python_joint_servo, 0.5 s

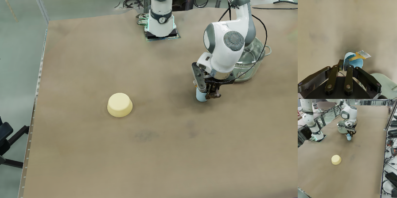R joints 41 24 -29 -118 16 131 88, 540 125 77, -12 -1 -99, -99 -7 12, 3. Camera 1159 -229 989, -57 8 -82, 14 99 0
arm.servo_j([0.715, 0.425, -0.511, -2.061, 0.282, 2.291, 1.541])
arm.gripper.move(0.003)

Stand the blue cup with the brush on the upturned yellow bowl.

arm.servo_j([0.700, 0.278, -0.600, -2.081, 0.179, 2.178, 1.511])
arm.gripper.move(0.000)
